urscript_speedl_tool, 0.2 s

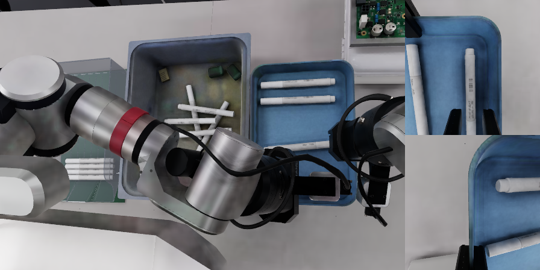R 91 701 80, -23 97 0, -97 -23 2, 2. L -21 678 7, 33 94 -1, -3 0 -100, 21. Camera 856, -26 96 15, 97 26 0

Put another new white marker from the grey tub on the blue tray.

speedl(in_tool([0.000, 0.000, 0.000, 0.00, 0.00, 0.00]), a=5) # right
rq_move(255) # right
speedl(in_tool([-0.177, -0.091, -0.158, 0.00, -0.01, -0.02]), a=5) # left
rq_move(198) # left
